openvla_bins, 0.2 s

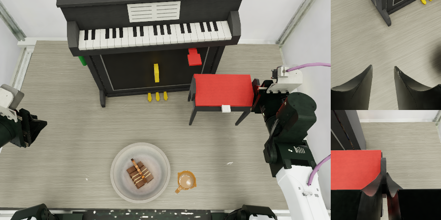R 270 -64 681, -1 -78 63, 100 1 2, 7. L -342 28 622, 35 -49 80, 91 38 -16, 35. Camera 826, 2 -43 -90

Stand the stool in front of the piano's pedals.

108 127 127 130 127 128 0 128 128 128 128 128 128 103
